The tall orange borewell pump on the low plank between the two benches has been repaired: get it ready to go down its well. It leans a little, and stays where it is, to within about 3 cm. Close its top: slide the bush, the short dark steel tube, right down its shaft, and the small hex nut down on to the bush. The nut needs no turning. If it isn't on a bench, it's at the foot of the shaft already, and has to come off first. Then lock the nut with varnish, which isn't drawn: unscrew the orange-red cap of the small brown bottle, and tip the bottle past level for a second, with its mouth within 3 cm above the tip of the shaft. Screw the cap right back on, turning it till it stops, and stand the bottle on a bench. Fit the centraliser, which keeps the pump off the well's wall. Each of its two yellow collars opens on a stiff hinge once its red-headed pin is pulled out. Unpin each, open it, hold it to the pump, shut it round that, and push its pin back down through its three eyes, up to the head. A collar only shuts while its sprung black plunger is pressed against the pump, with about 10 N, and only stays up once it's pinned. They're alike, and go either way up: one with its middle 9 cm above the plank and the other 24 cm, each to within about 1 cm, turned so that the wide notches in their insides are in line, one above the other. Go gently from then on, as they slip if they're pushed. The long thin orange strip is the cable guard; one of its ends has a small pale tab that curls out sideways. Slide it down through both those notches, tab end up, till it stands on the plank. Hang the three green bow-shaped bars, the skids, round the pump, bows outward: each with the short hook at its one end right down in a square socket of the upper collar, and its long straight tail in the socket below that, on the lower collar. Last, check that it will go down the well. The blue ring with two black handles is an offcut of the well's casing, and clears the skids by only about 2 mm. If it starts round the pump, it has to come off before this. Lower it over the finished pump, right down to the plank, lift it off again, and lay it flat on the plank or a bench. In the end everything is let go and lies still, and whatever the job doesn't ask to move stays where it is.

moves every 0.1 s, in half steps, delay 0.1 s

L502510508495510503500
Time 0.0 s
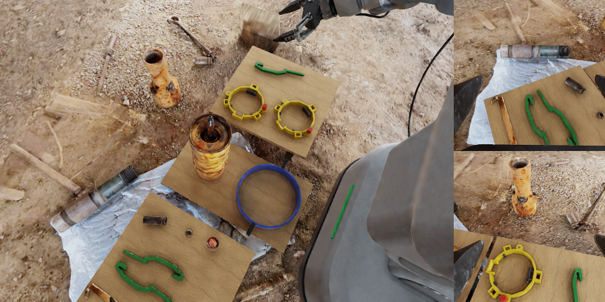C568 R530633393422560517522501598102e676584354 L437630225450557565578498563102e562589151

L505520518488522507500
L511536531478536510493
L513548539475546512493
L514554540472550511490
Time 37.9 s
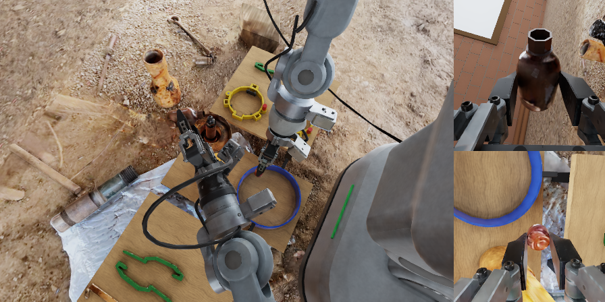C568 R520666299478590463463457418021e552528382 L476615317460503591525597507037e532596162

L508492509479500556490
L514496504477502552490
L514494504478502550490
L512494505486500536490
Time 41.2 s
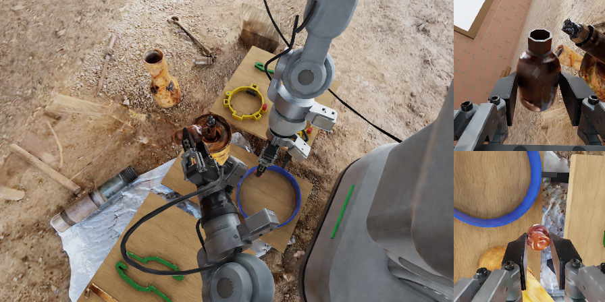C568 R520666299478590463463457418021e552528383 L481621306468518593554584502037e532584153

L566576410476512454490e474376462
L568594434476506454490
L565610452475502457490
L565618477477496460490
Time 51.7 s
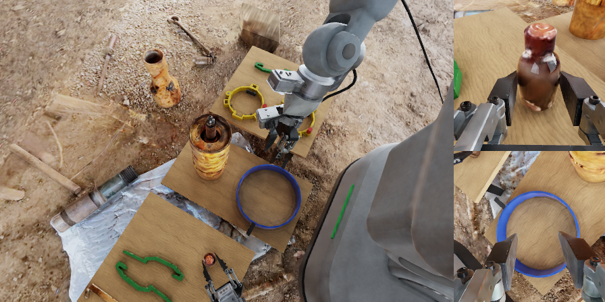C568 R529662311473589464475530592041e595550402 L486697246452536580586500552043e568597157

R587538588504494516500 L497498499501498502516
R586538587503494514500 L497498499501498502509
R586540591505496513500 L498496501
R582538596506496515505e638486467 L506492490
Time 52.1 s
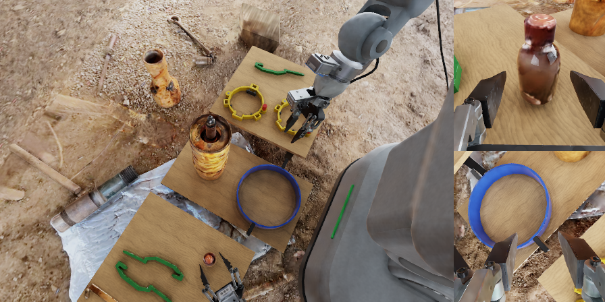C568 R545669329464586464466523591041e624546403 L486697246452536580585500552062e570597158

R585540597506496515505e627486460 L511486480
R584542599506496515505 L523472459e535472485
R584542599506496515500 L529458449e545460479
R585544601506496515500 L527442450
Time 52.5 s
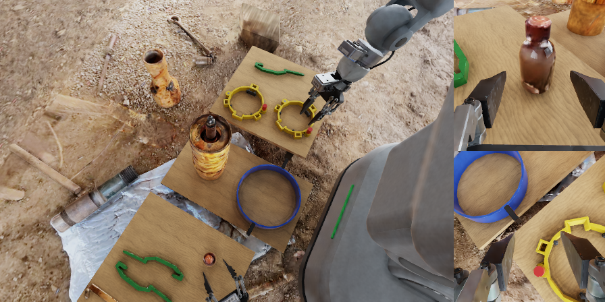C568 R561676347454582465458515590046e646543396 L490694240451536579585500552062e574593156

R588544602506494515500 L524430461
R589544604508494514500 L515436478
R592546604508494514500 L509454488e535472494
R567556581506494510500 L501474497e534496508
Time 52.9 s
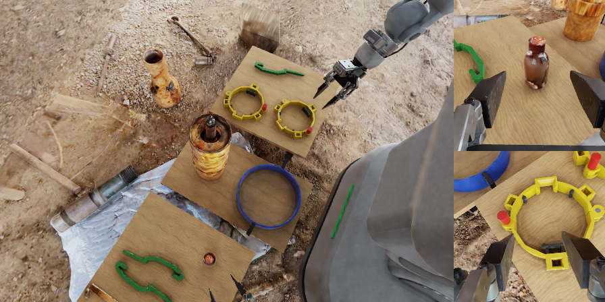C568 R576682366445576465452505588047e651542394 L495683232451537579585500552062e579583150

R544566558507496508500 L497488499
R512552521504496502500 L497494502
R504542500e476530507 L500496504
R495518496e499518498 L500496504e516508512
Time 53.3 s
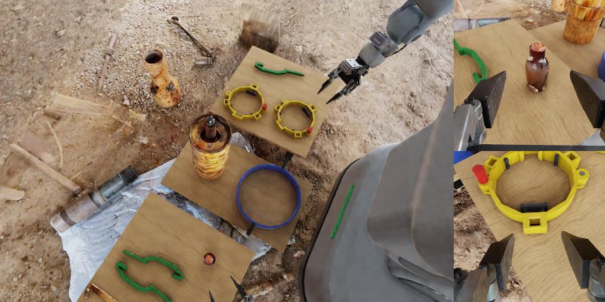C568 R581693374442574466449500586047e640547398 L495681232451536579585500553062e583582151

R500506500 L499496503e516508512
R504502502 L495496503
R502502503 L495496503
L498496504
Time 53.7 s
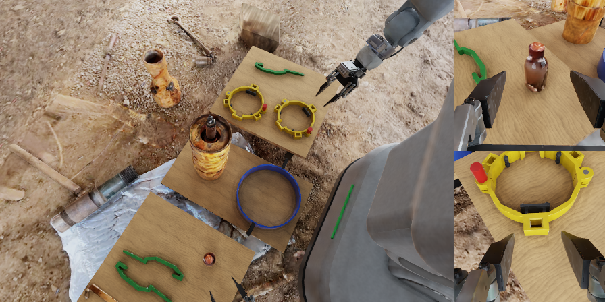C568 R581694374442574466449501586047e640549398 L495681232451536579585500553062e585583152

L498496504
L498498504
L498498504
L498496504
L499496503
L499498503
L498496504
L499496503
L499496503
L499496505
L499496505
L499498503
L499498503
L499498503
L498496504
L499496505
L500496504
L499498503
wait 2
L499498503
L499498503
R495506496
R492512493
R482522489
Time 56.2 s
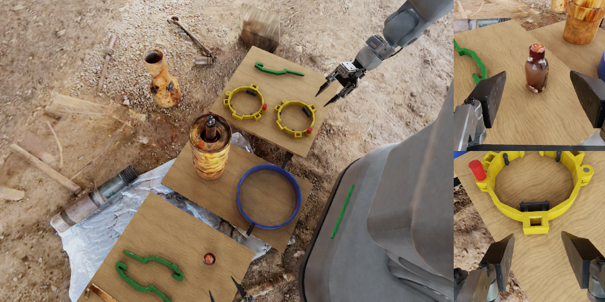C568 R580695374443574466449500586047e639550398 L495681232451536579585500553062e585583153

R480528489
R480528486
R483526487
R488518491e495518499
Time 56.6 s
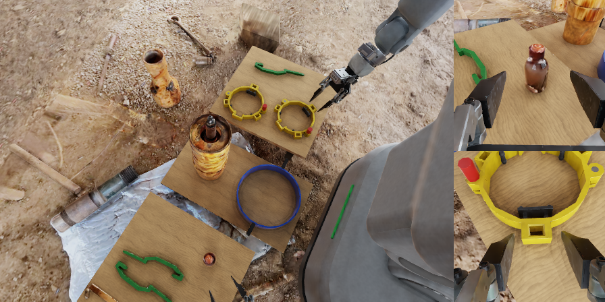C568 R577700371443574466449500586047e634554400 L495681232451536579585500553062e585584153

R492512493503500501500e502514496
R497506499503502501460
R498502497500502500460
R496500498498500501464
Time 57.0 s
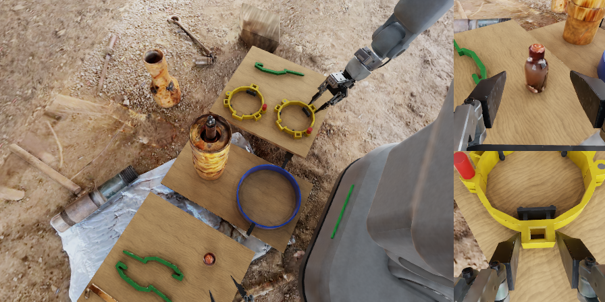C568 R575703370442575467449499586033e633557400 L495681232451536579585500553062e585584153

R496498498500500500471
R497498499500500500471
R497498499500500500471
hold
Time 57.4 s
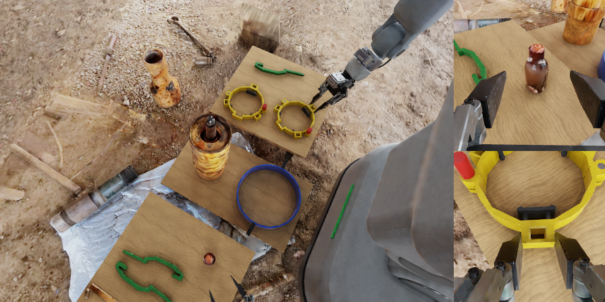C568 R575703370443575467450500586030e633556399 L495681232451536579585500553062e585583152

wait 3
R497474499 L502480520498506501500
R499450498 L506460538498514501500
R486412496499498503490 L507430565497522502495
R476386491499496503490 L513412583495528503495e484466477
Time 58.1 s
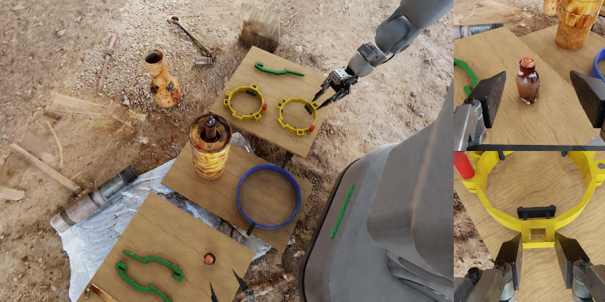C568 R576696370444576466449500586030e639551398 L496676238456537582588500547061e583581151

R450376485501490506490 L513398596498530504493e478470478
R435380475499484507490 L512398594498530504495
R421384471499482507490 L512398594498530504493
R422388473502482508490 L515400595498532504495
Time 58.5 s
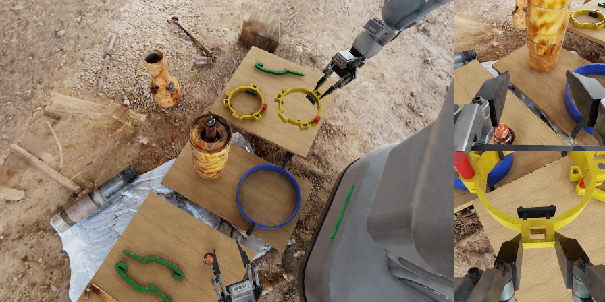C568 R569674367447576461441500581030e655539391 L498658256474539588596503528054e577575146

R423388470502480508490 L515398595498532504493
R428390470503478505490e511486491 L513398596498530504495
R427390473503478505490e500490500 L515398595499530505494
R429392469501478506490 L515398595499532505500
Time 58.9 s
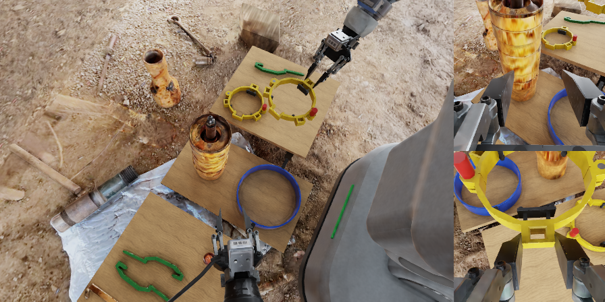C568 R556652361451575455430497571030e660537387 L502638275493542591600504506046e561573143

R430392471501478506490 L515400595498532504494
R430392471503478505490 L515402595498532504495
R429392472503480505490 L514408589499530505494e379522539
R428392470503480505490 L512414581497526506500e392538552
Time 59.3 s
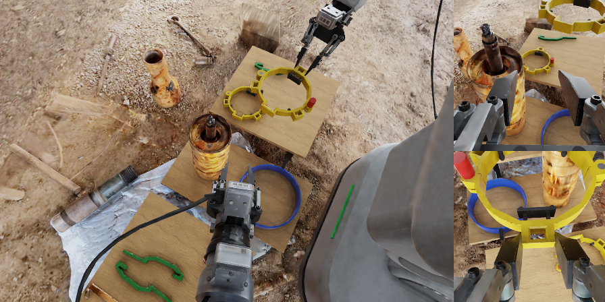C568 R543632355458575449420496560030e657539390 L505619294512544589599504484039e538575146

R419402468504480507490 L507434561499518505500
R411412465504482507490 L501450543500514504500
R401440460502488503490 L500478521500508500500
R390460457500492504490 L495492507
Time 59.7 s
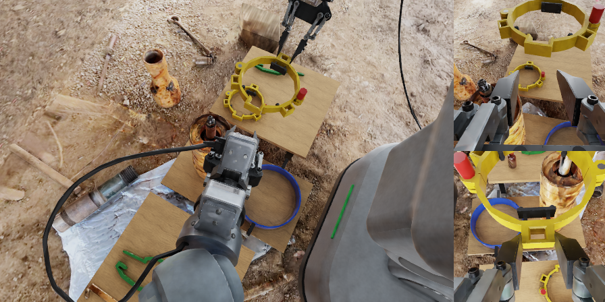C568 R527614348463575445413493549030e644543397 L507607304522545586596506472037e523581155

R386486454
R386500457e378544524
R422526468e412544511 Le494486494
R454544480 Le494484494
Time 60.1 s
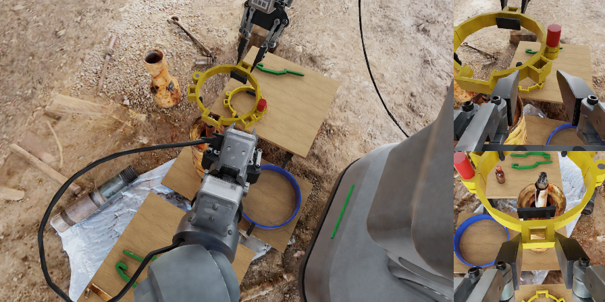C568 R506612338464575444412492546030e622549403 L507607305523545586596506471037e522582156

R484544496 L496504498
R495532499
R498516501
R499506498
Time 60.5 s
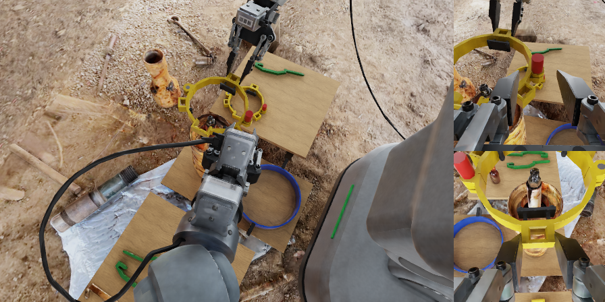C568 R502619337464574444412492547030e616553403 L507607305523545586595506471037e521580155

hold
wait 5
L504508511
L507516524
L513524539
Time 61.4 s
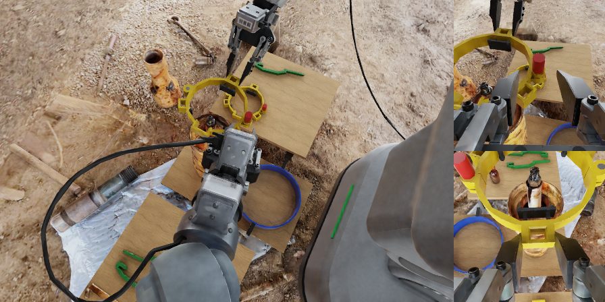C568 R502619337463574444412492547030e616553403 L507609306523545586596506471037e521582156

L515528547
L515522538
L510512529
L504508519e485504513
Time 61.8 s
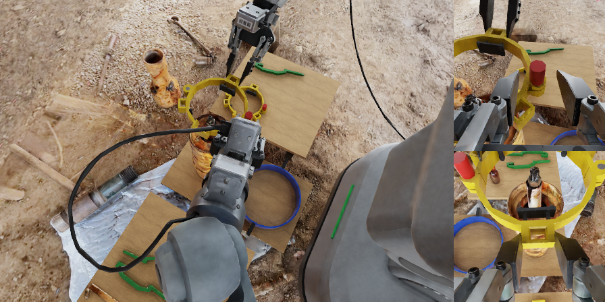C568 R502619337463574444412492547030e616553403 L510614314523545586596506471037e520590162

L503504514e485496506
L500502504498500501464
L501500502498500501464
L501498502501500502476
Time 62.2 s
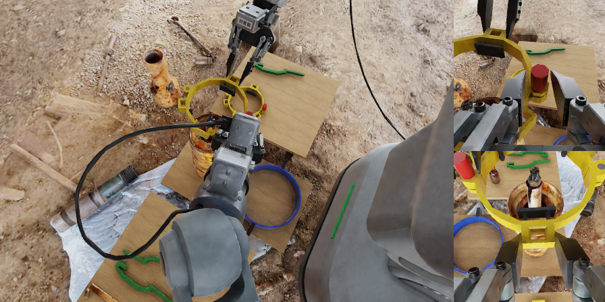C568 R502619337463574444412492547030e616553403 L510615316523546586596506472020e518590164

L501498502501500502486
L500498500500500500486
L500498500500502500486
hold
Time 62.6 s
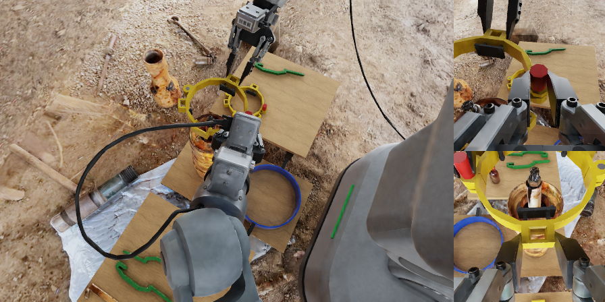C568 R502619337463574444412492547030e616553403 L510614316523545586596507472015e518590164

hold
hold
hold
L503492501
L502484499
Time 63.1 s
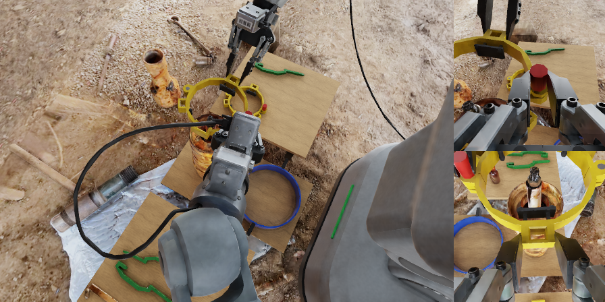C568 R502619337463574444412492547030e616553403 L510614316523546586595507471015e518590164

L503472498
L502464499
L499468494
L495474487e486462480
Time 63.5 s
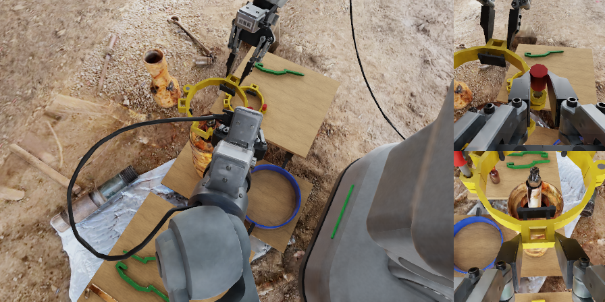C568 R502619337463574444412492547030e616553403 L510609315523546586595506471015e517588164

L491492480e491454473
L487508477
L491524484
L494532494
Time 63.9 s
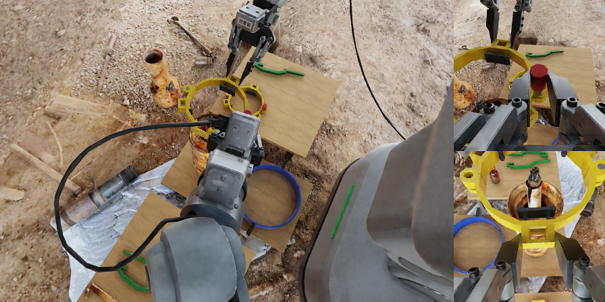C568 R502619337463574444412492547030e616553403 L508608312523545586595507471015e516582160

L491530489499498498490
L486522483
L471512473500492500490
L462504469500488500490
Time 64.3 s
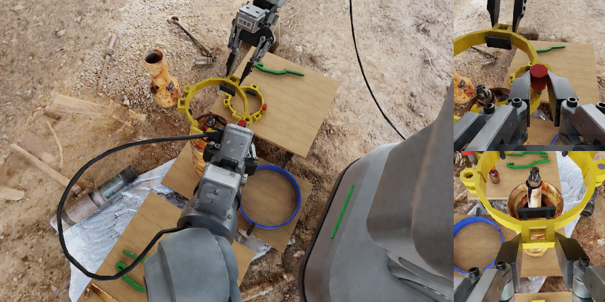C568 R502619337463574444412492547030e616553403 L506613309522545587596507472015e517580157

L458502466500484500490
L456500467500480500490
L458502471499480498490
L460500474499480498490
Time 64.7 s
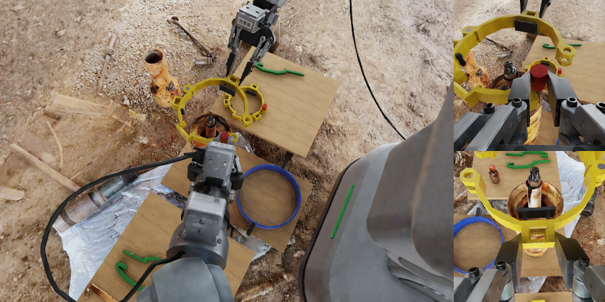C568 R502619337463574444412492547030e616553403 L497613303511545589599506484015e520570151

L455500477500480500490
L454500480500482500490
L466490485502486499490
L475482489500490500490
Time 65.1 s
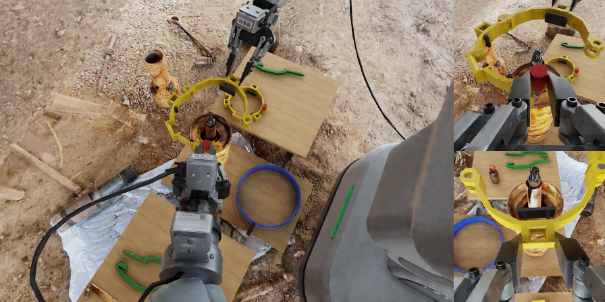C568 R502619337463574444412492547030e616553403 L488612299500544590600506497015e521562148

L490472494
L497464499
L480476505501498502490
L459492505500494500490e501534506
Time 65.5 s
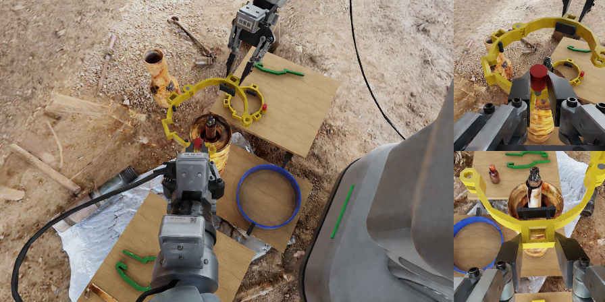C568 R502619337463574444412492547030e616553403 L485607298497544590600506501015e520556147

L452498504502490499490
L452496504503490501490
L465500504500494500490
L474498503
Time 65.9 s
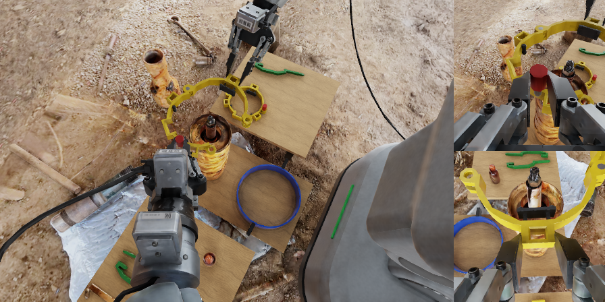C568 R502619337463574444412492547030e616553403 L477606298492544590600506506015e520562148

L489498501
L496500500
hold
hold
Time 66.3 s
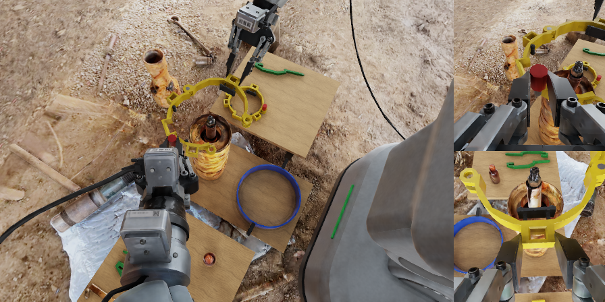C568 R502619337463574444412492547030e616553403 L474606299491544590600506507015e520565150

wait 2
R497526499 L496528500500498500490
R494552497 L490554499
R493596499 L488596500
R490624503 L488622502
R497640506 L492638502
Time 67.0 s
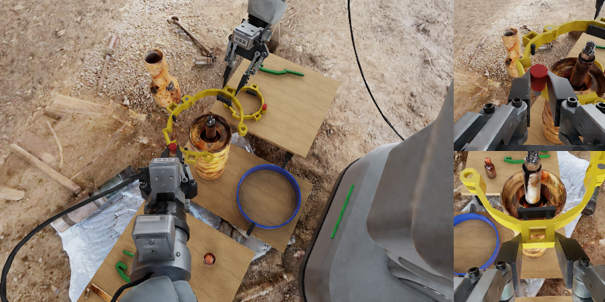C568 R500632336463574444412491546030e613557403 L472619299490543590599507507015e521573152

R498638508 L490636503
R496638509e476568482 L489636501e527582540
R496638509e474574475 L489638501e527580544
R493636508 L489638501
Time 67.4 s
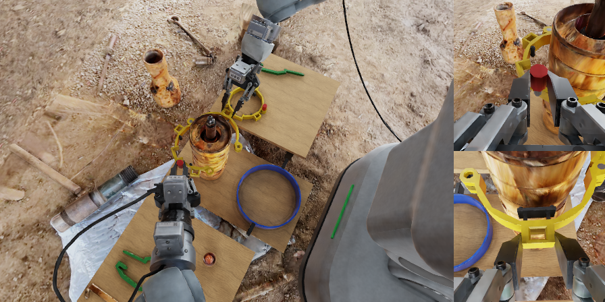C568 R498660337464574444411491546030e607568400 L471647300491543590600507507015e525589159

R492636509 L488638500
R492624507 L486624496
R496612505 L486610492
R489582497e476550470 L484582484
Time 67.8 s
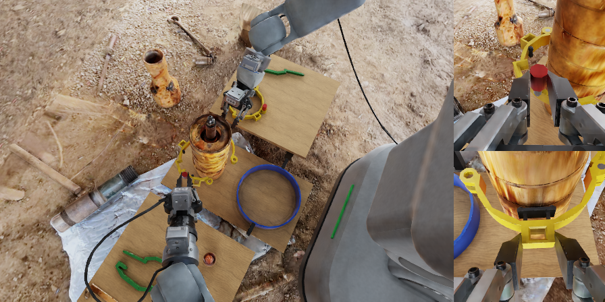C568 R496685337463574443412492546030e600581394 L469672301491543590600506507015e528601168

R488560491e481544471 L483562478
R486528483 L481532479e506512510
R486510480495500503490 L486510480e505504501
R485500474493500504490 L489498488
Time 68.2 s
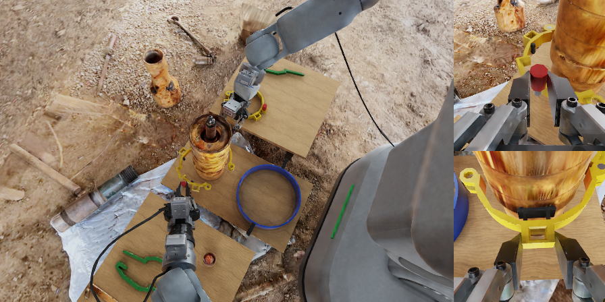C568 R495696336464575444412492547030e596588390 L467682298491544589600506507015e528605173

R482496469493500504490 L496500493
R482492469496498505490
R484490472
R487490477
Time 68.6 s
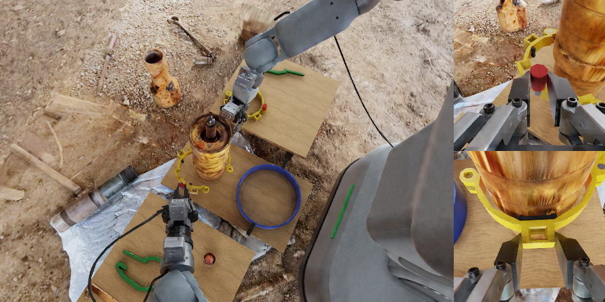C568 R494697334463573443412492547030e595589389 L466682297491544589600506508015e529605173

R488490479
R489490481
R489490481
R489490481
R489490481
R489490481
R489490481
R489490481 L500510500
R488492484 L502520499498500501490
R488492484 L503534501
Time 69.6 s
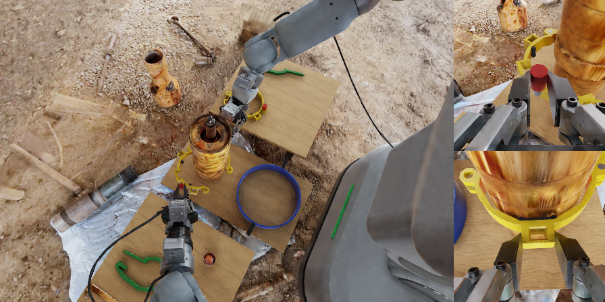C568 R494697334463573443412492547030e595589389 L466683296490544589600506508015e529605173

R490490483496500505490 L503538505500502500490
R489488481496500505490 L521530504500510500490
R490488483 L539518503497518499490
R487488482 L547508506498520501490
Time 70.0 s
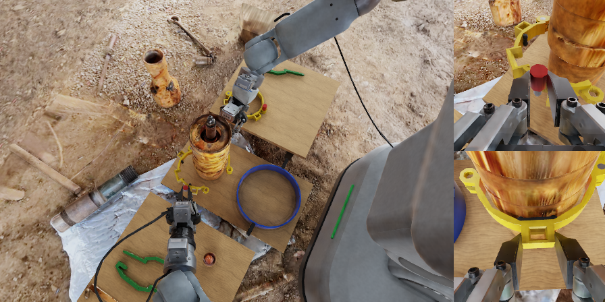C568 R494697334463573443412492547030e595590388 L469689296495544590600506503015e528607175

R487488482 L549504505498520501490
R487486482 L551508505497520499490
R489486481 L550504511498520501490
R489486481 L548502516498520501490
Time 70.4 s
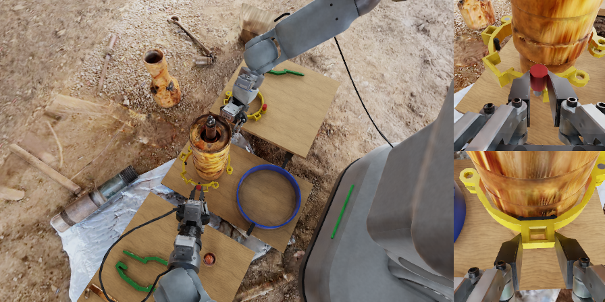C568 R494698334463573443412492547030e595590388 L479690297507545589599506489015e527607176

R489486481 L549502521498522501490
R487486482 L542500525500518500490
R487486482 L538502527500514500490
R489486481 L532504521500510500490
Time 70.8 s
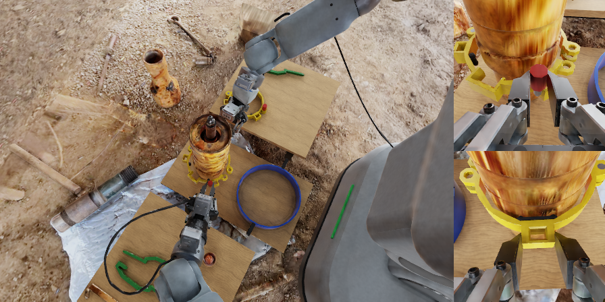C568 R494698334463573443412492547030e595590388 L488690301518546587597507476015e525607178

R489486481 L524502518500506500490
R489486481 L521500516
R487486482 L519498517
R487486482 L514500513
